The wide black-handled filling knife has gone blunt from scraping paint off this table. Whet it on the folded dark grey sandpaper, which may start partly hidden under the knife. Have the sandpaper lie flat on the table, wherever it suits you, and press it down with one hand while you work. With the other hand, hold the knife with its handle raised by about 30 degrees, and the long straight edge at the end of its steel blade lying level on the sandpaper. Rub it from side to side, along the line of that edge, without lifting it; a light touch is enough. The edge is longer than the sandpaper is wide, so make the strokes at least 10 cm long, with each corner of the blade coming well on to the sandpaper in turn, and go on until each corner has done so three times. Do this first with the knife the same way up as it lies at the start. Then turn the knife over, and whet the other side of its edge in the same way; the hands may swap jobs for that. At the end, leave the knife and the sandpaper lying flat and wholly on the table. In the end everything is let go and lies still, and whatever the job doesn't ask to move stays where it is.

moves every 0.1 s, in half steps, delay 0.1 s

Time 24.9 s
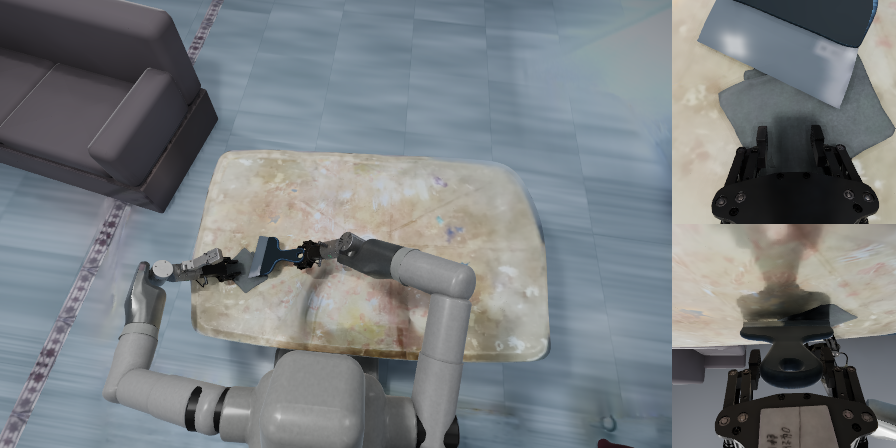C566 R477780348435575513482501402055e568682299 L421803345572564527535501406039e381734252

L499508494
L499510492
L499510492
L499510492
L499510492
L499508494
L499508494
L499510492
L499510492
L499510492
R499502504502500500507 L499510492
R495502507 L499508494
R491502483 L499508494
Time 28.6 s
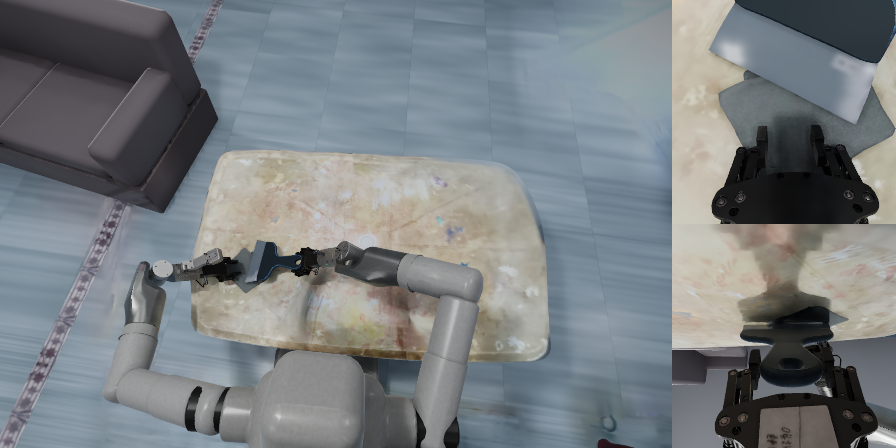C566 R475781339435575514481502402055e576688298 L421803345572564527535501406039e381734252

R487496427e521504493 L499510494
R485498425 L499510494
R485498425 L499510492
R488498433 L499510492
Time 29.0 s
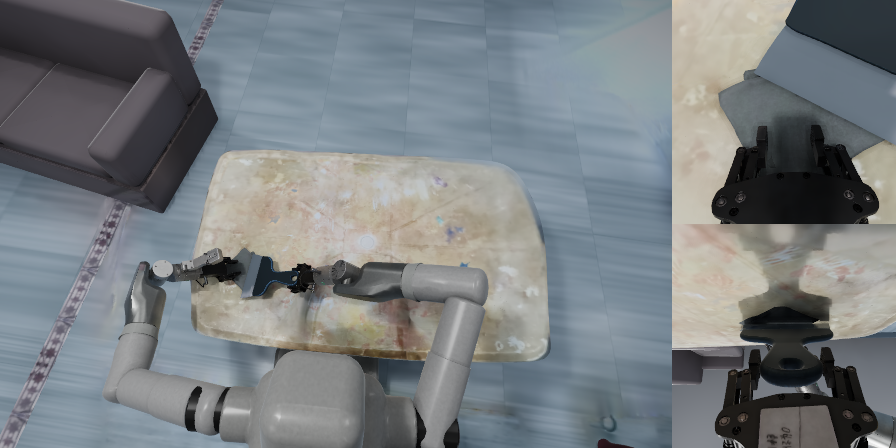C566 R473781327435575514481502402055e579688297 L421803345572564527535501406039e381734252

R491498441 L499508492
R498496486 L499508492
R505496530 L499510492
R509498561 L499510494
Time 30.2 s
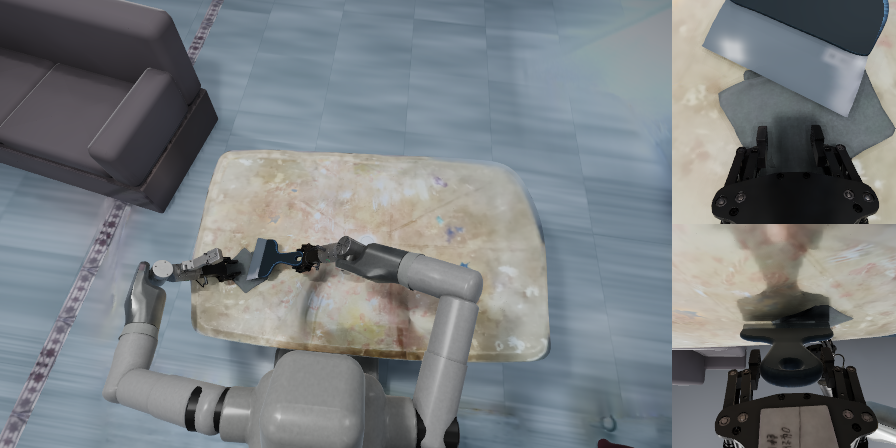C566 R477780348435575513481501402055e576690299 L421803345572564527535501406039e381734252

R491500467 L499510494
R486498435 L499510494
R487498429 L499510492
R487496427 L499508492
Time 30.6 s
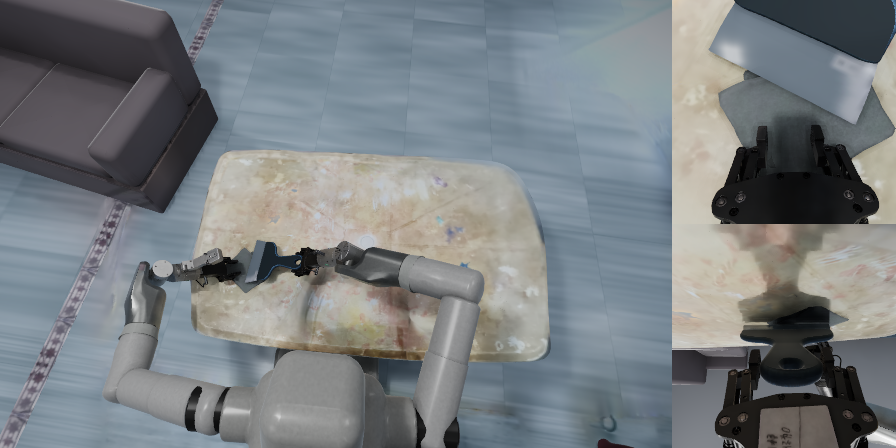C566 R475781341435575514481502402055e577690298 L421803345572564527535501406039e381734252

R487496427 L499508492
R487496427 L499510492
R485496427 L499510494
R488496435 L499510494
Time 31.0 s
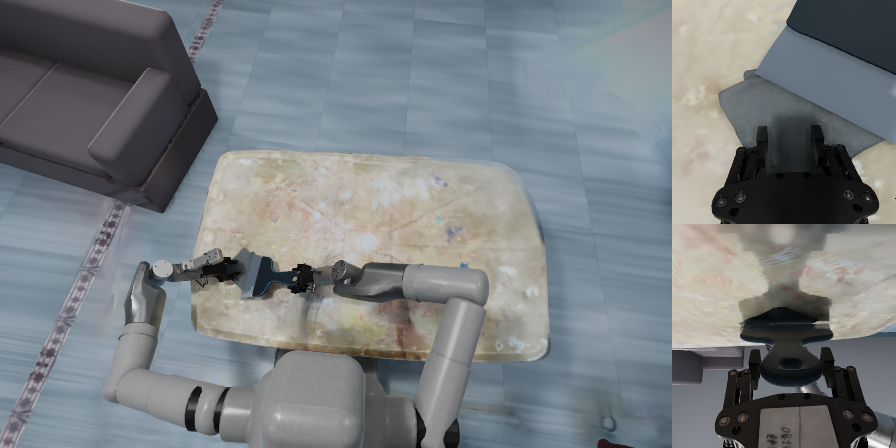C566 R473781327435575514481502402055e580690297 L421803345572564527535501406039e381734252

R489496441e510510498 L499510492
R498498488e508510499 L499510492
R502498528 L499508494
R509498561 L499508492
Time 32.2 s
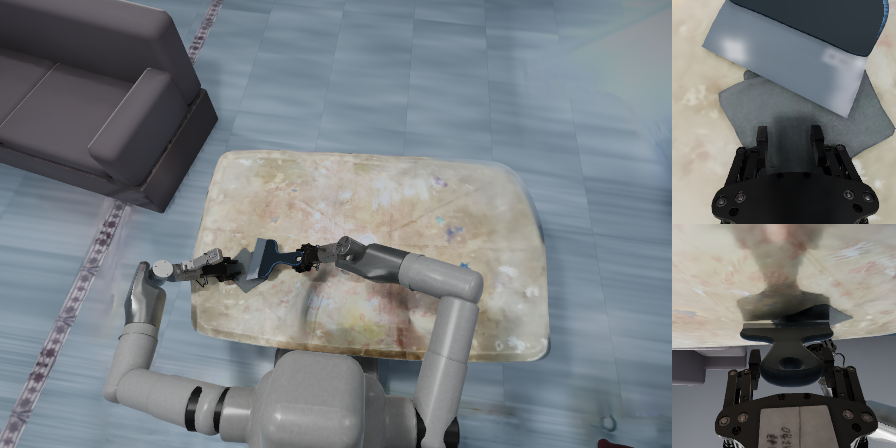C566 R477780348435575513481501402055e577692298 L421803345572564527535501406039e381734252

R493502467 L499510492
R488500435 L499508494
R487498429 L499508494
R487496427 L499510492
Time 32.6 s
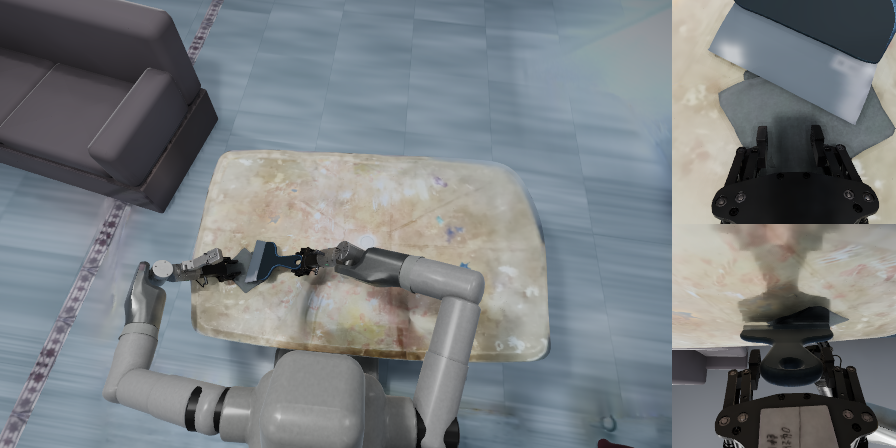C566 R475781339435575514481502402055e579692298 L421803345572564527535501406039e381734252

R487496427e521508493 L499510492
R487496429e519510493 L499510492
R485498425 L499508494
R486498433 L499508494
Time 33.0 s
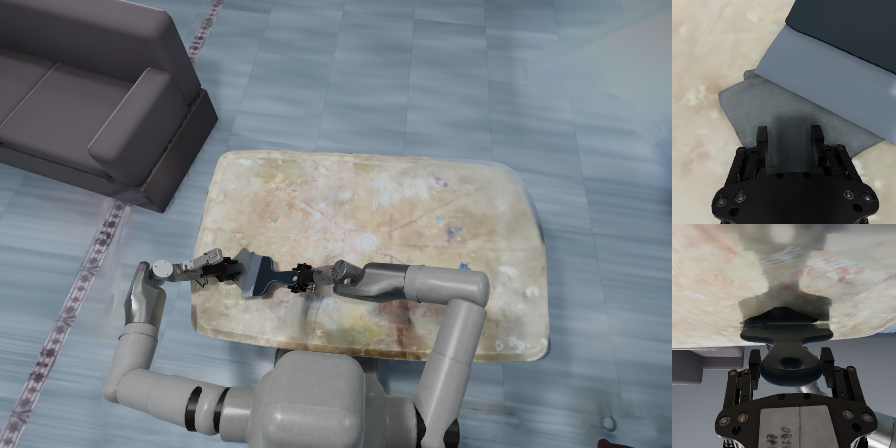C566 R473780327436575515481502402055e582692297 L421803345572564527535501406039e381734252

R488498437 L499510492
R495498464 L499510492
R498500484 L499510492
L499510492
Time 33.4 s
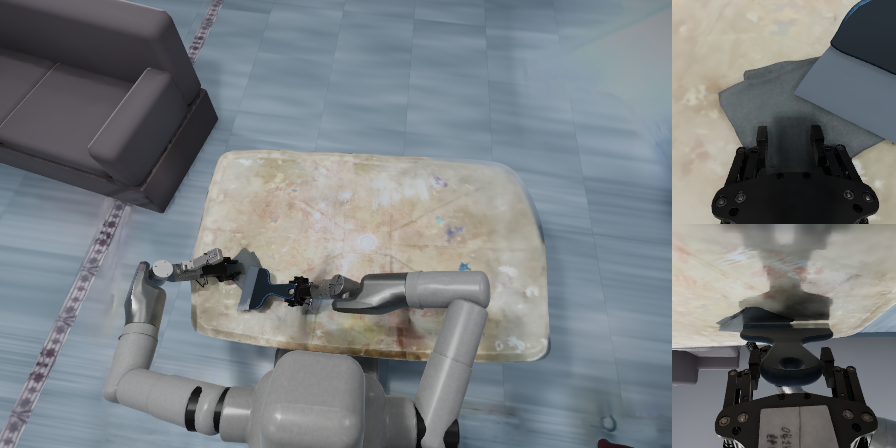C566 R471780318435575514481502402055e582693297 L421803345572564527535501406039e381734252

L499510492
L499508494
L499508494
L499510492
L499510492
L499508492
L499510492
L499510492
L499510494
L499510494
R500498500500500500490 L499510492
L499510492
L499508492
L499508492
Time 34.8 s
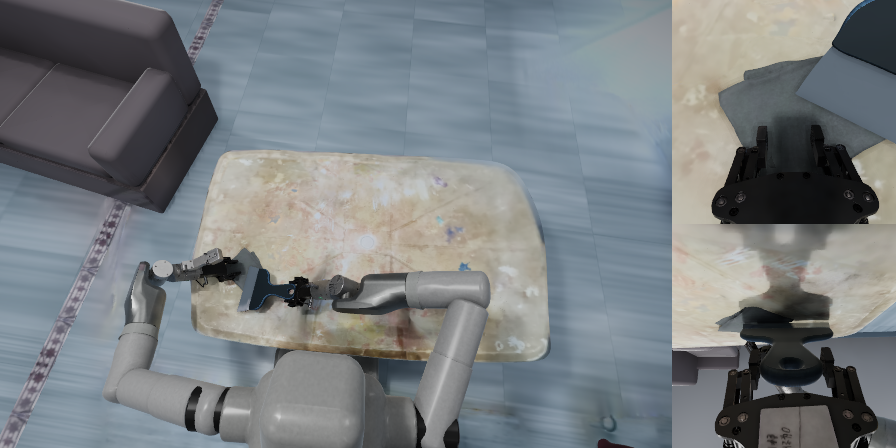C566 R471780317435575513481502402055e583692296 L421803345572564527535501406039e381733252

L499510492
R516490500 L497490492
R534482495 L497472492
R556474496 L493446493
R570470493 L489428496
R579480500502500502490 L483428494500500502511
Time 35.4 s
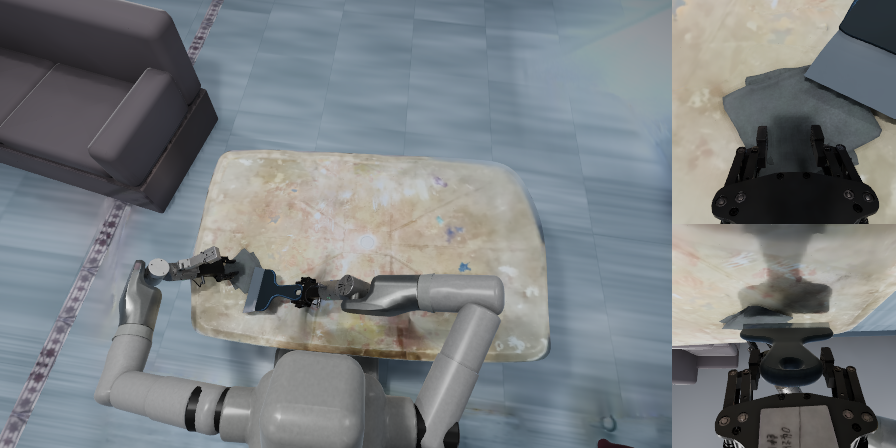C566 R479776316435575513482501402055e590689292 L420796343572564527535499406039e379729250

R583492503503498504490 L483432493500500502511e476438489
R570518506 L485446492500502500518e481444493
R552536508500500502490 L483462493500502502513
R536548501499500496490e517524491 L493480495500500500507
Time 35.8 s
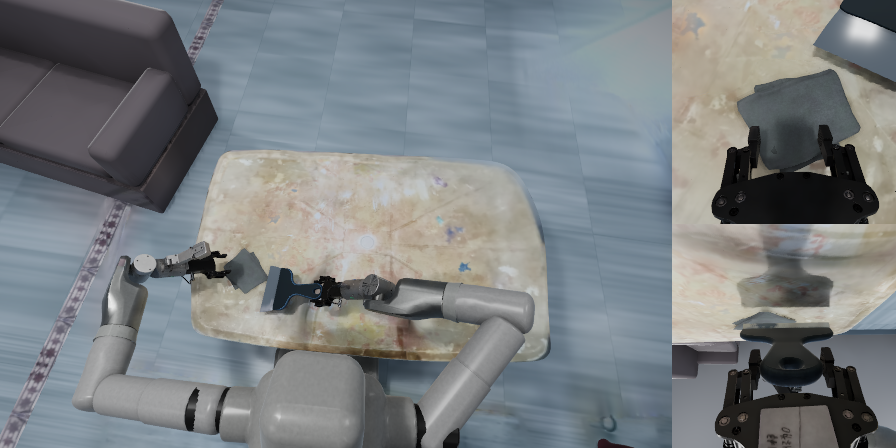C566 R493776316433573513484503401055e601688284 L416783342572564527536500407055e375719248

R534552499496504488490e506522499 L498492498
R527552494496502486490
R530558495498500484490
R527568494495500481490
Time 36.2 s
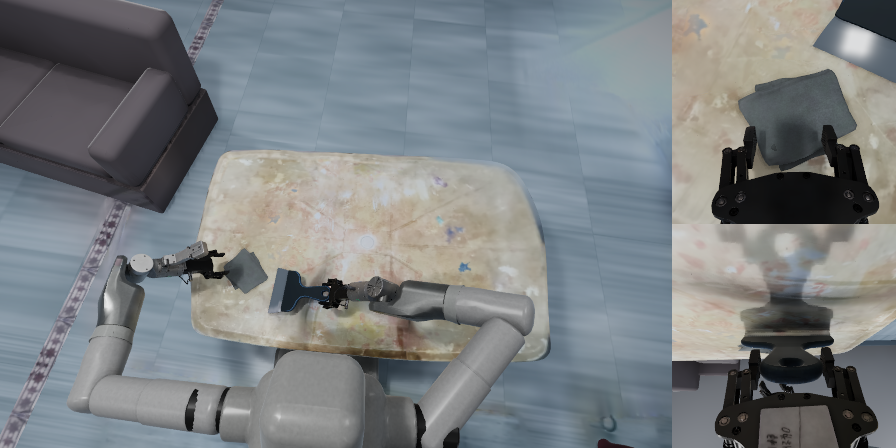C566 R500787317440579513483503402055e602692284 L416782342571565527536500407059e374717248

R525568492495500481490
R517562493496500484490e484530517 Le497488505
R515556494496500484490e486534514 Le497486505
R507544495496500488490
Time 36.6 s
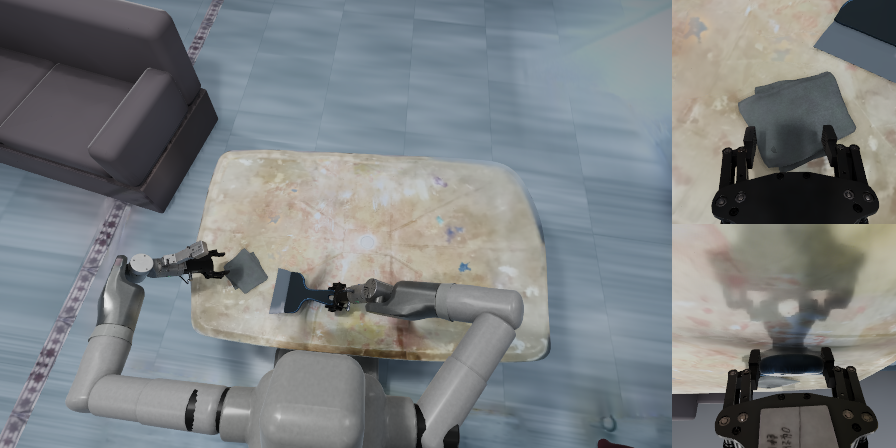C566 R505799316450586510482501402055e599695287 L416781342572564527535500406059e374716248

R504534497499500492490
R502520498
R504512497
R504506497
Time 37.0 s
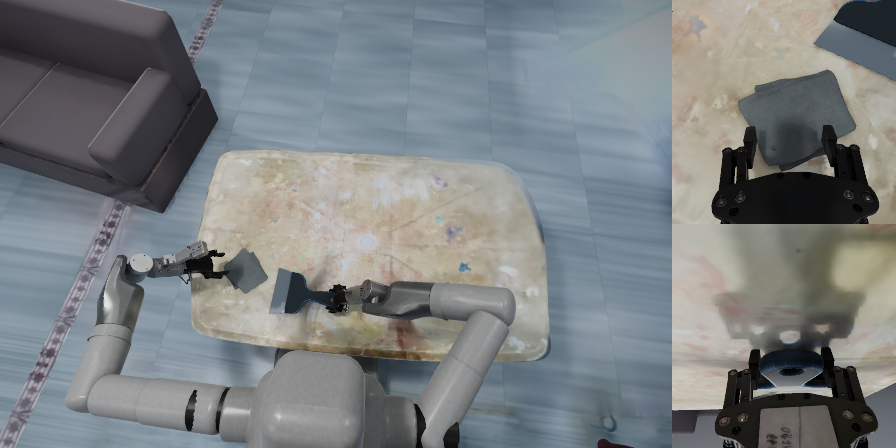C566 R505802316452587510482502402055e597698289 L416781342572564527535500407059e374715248

R504506497
R502506498
R502506498
R502504498
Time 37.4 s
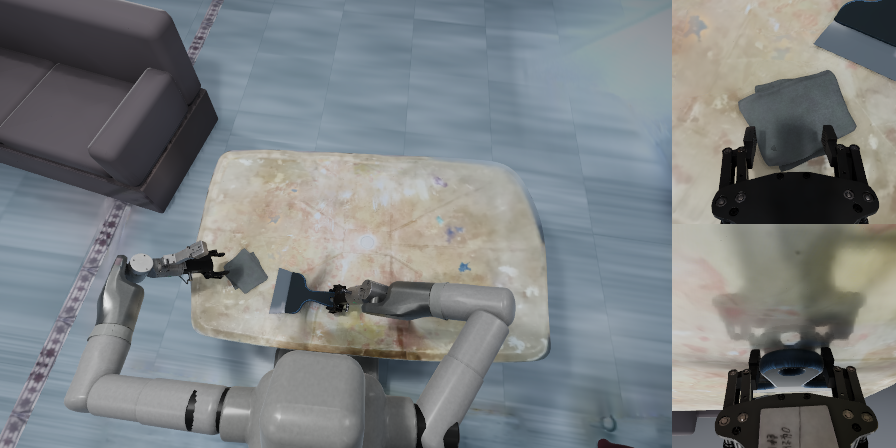C566 R505802316452587510482502402055e597698289 L416781342572564527536500407059e374715249

R502502498
hold
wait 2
R500502498500500500516
R500500500500500500516
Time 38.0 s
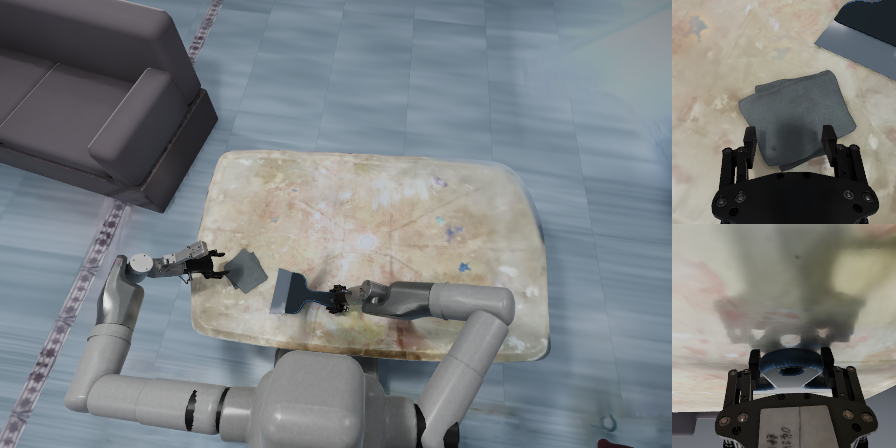C566 R505803315453588510482502402056e597698289 L416781342572564527536500407059e374715249

R500500500500500500512
hold
hold
hold
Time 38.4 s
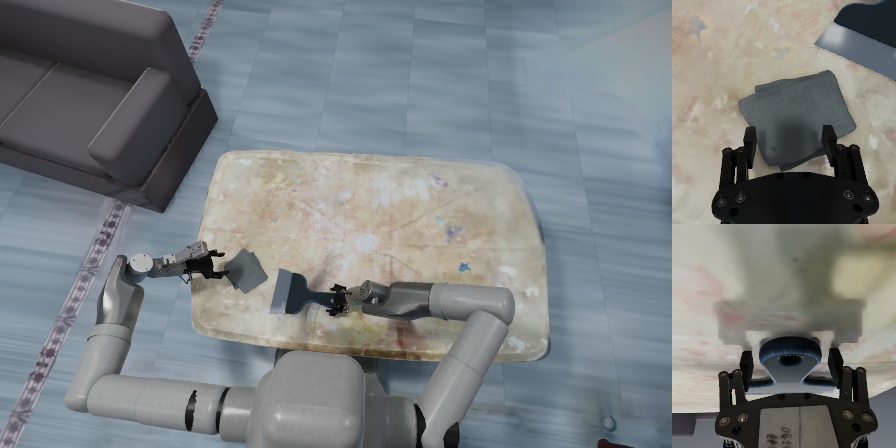C566 R505803315453588510482502402069e597697289 L416781342572564527536500407059e374715249

hold
R500480500
R502464500
R509444503
R517434504
R523432503
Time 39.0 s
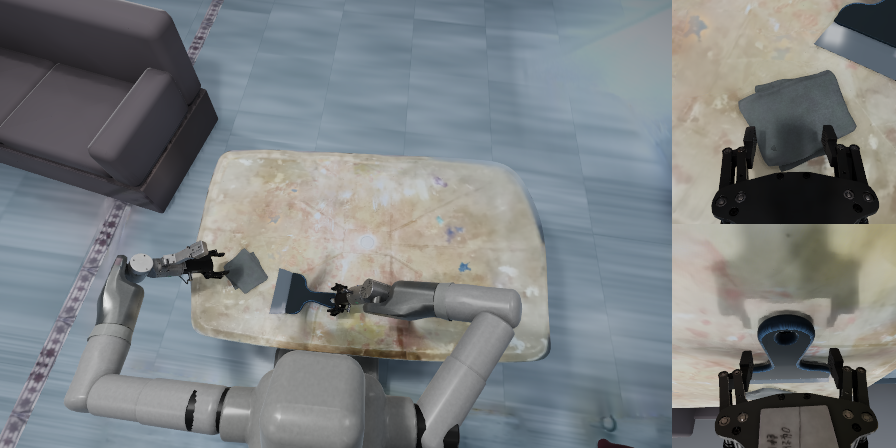C566 R506796314453588509483501402069e599693287 L416781342572564527536500407059e374715249

R527438502
R527450502
R523460503
R512480502
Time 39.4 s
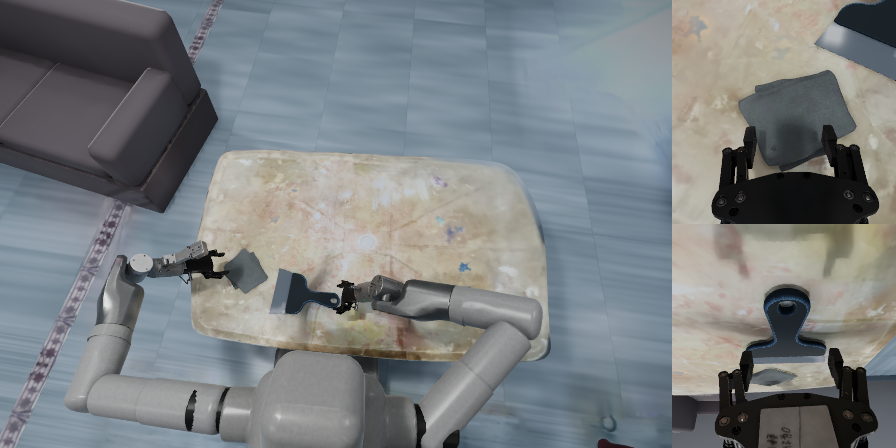C566 R511785314453588510483501402069e604687281 L416781342572564527536500407059e374715249

R505494503
hold
hold
hold
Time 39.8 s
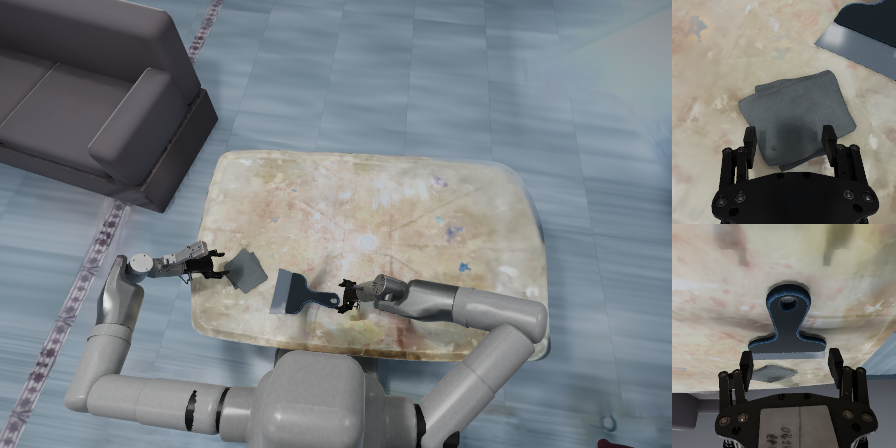C566 R512783314453588510482502402069e606686279 L416781342572564527536500407059e374715249

hold
hold
hold
hold
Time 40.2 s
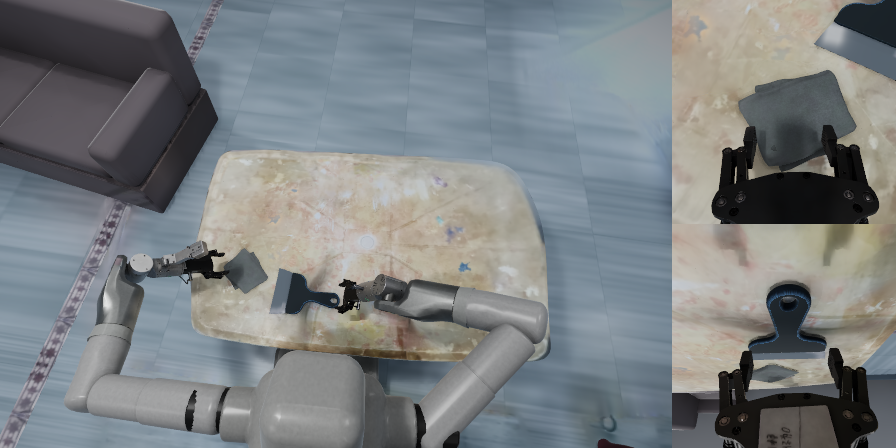C566 R512783314453588510482502402069e606686279 L416781342572564527536500407059e374715249

hold
hold
hold
hold
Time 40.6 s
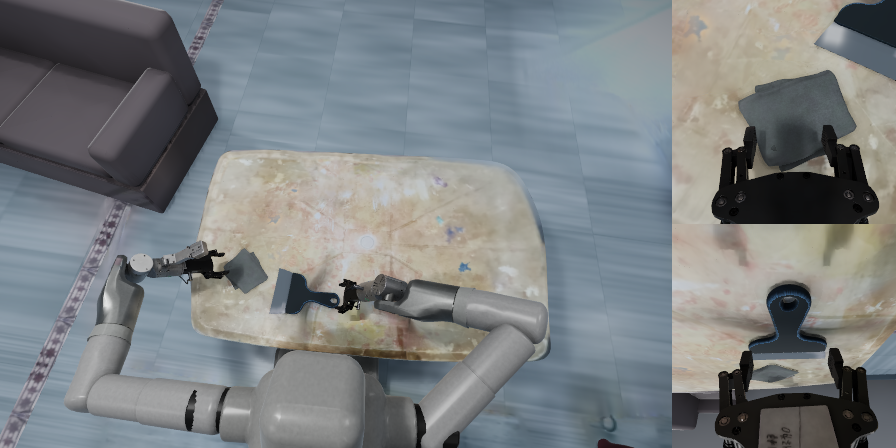C566 R512783314453588510482502402069e606686279 L416781342572564527536500407059e374715249

hold
hold
hold
hold
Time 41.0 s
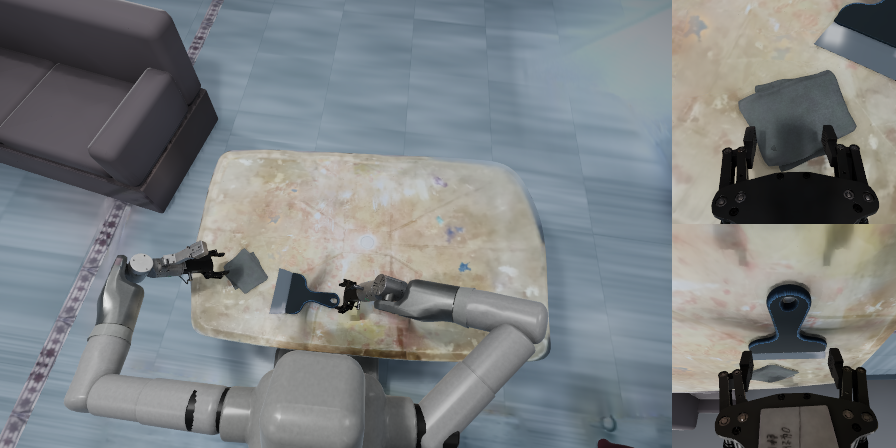C566 R512783314453588510482502402069e606686279 L416781342572564527536500407059e374715249

done
